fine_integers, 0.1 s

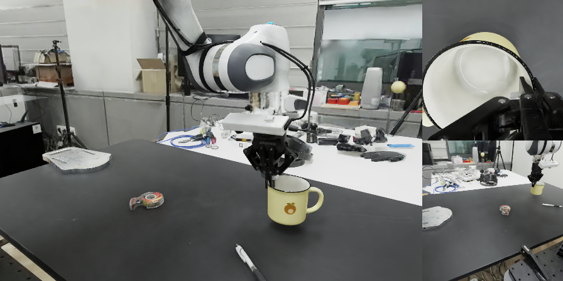R 603 -211 102, -1 -8 -100, 5 100 -8, 4. Camera 2 -449 399, 79 53 -29, 56 -83 0
60258,-21143,10157,-753,-31321,1216,380

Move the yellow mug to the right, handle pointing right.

62727,-22852,9544,-4405,-30939,1176,7
